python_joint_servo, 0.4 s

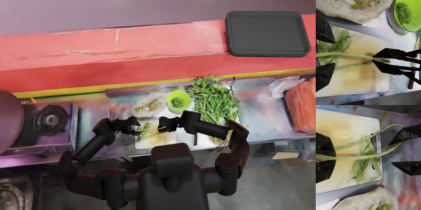R joints -44 -39 74 -110 -29 46 24, 359 17 76, 8 58 -81, 99 -13 0, 7. L joints -28 62 -51 -115 18 32 -47, 366 151 111, 5 -57 -82, -100 -8 -1, 41. Camera 23 41 1424, 36 -2 -93, -10 -99 -1
right.servo_j([-0.771, -0.688, 1.287, -1.922, -0.514, 0.809, 0.413])
right.gripper.move(0.007)
left.servo_j([-0.483, 1.090, -0.885, -2.009, 0.306, 0.555, -0.828])
left.gripper.move(0.041)

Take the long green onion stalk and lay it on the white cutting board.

right.gripper.move(0.003)
left.servo_j([-0.461, 1.057, -0.906, -1.955, 0.283, 0.525, -0.801])
left.gripper.move(0.031)
